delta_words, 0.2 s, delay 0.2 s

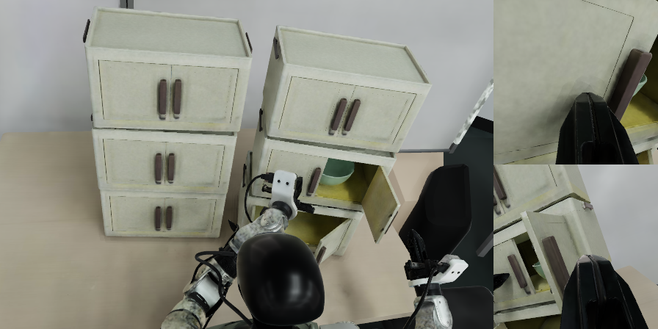R 460 641 577, -13 -38 92, 90 35 27, 0. L 229 648 720, 44 -7 89, 86 -24 -45, 0. Camera 929, 10 65 75, 99 -15 0

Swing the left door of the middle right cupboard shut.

R left 2 down 1 tipaway 0 L right 1 up 3 near 1 tipaway 0
